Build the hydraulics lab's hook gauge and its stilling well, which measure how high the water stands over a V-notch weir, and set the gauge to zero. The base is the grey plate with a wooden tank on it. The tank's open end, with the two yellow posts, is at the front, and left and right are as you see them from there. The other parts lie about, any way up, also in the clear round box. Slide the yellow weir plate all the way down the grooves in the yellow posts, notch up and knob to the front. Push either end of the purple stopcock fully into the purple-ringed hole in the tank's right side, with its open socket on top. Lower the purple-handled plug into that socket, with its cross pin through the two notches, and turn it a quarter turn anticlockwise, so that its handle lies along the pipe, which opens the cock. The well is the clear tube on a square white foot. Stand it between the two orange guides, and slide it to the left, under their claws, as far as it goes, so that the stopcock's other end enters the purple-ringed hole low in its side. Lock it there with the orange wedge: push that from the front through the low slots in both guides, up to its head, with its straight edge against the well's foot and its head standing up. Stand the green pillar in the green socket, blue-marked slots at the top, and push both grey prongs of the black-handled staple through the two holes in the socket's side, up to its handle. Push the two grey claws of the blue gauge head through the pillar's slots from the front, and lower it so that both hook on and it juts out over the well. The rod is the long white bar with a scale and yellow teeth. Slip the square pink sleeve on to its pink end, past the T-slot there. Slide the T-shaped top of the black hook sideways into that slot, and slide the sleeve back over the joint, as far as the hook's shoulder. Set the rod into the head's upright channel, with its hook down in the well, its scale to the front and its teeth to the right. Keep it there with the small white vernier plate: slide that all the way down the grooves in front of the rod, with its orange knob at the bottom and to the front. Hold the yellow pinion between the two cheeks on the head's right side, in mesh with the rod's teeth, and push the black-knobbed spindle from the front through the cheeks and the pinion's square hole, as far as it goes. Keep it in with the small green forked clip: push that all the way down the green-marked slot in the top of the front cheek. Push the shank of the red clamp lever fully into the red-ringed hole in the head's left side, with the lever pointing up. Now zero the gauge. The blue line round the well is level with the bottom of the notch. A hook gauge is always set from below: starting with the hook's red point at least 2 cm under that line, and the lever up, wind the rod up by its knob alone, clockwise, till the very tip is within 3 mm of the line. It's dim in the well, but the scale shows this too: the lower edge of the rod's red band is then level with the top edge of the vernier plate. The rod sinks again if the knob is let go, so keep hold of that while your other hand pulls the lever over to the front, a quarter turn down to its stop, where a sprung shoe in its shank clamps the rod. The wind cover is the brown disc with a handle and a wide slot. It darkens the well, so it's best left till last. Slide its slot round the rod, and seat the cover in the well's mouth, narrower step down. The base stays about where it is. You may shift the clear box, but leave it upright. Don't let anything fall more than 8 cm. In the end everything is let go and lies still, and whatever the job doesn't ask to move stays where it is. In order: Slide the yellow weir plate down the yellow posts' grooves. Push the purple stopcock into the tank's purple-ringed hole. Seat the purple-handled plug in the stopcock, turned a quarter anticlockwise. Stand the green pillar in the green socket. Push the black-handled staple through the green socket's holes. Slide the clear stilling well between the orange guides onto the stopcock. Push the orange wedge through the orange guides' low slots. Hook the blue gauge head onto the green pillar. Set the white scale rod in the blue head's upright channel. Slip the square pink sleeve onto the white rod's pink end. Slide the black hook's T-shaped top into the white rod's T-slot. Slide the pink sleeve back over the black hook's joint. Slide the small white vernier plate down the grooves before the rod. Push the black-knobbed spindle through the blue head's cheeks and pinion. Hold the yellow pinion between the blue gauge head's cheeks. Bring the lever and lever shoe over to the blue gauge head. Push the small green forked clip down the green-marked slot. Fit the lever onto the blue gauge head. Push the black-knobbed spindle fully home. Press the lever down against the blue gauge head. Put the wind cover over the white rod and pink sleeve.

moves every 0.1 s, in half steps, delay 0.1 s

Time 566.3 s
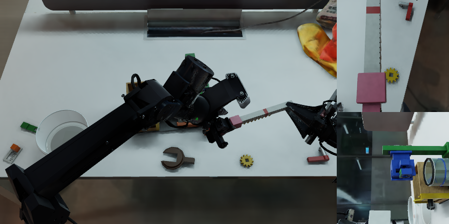C559 R571654347425506566504600496014 L535652335571568518531492405041

L512514507
L510514508
L511514510
L513518509
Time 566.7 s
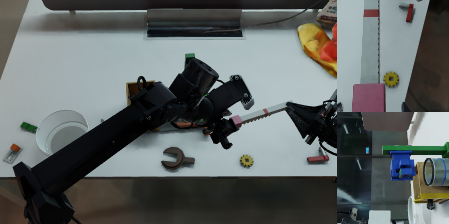C559 R571654347425506566504600496014 L537654336571568518531493405041

L510514506
L510512506
L512514507
L510514508
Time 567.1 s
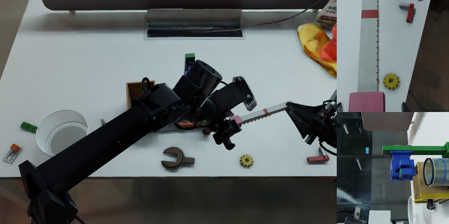C559 R571654347425506566504600496014 L539656337571568518531492405041

L504510507
L501504506
L501502506502498501460
L501504506502498501460
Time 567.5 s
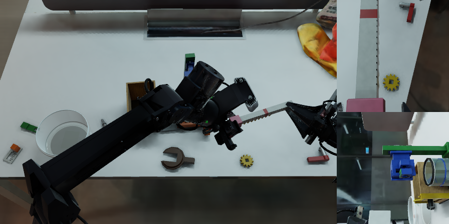C559 R571654347425506566504600496014 L540657337571568518531492405034

L501504504500498502474
L500504502500498502479
L500504502500498502479
L498504500500498502479
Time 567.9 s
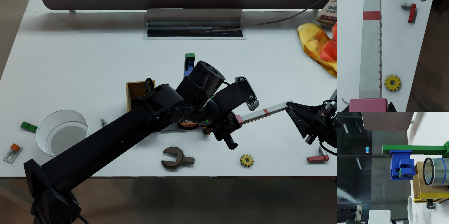C559 R571654347425506566505600496014 L540657337571568519531493405023

hold
hold
hold
hold
L500500500501500498490
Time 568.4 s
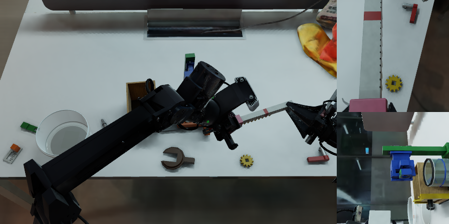C559 R571654347425506566505600496014 L540657337570568519532494405023

L500498500505500497490
L498498499
L494498500
L493498498
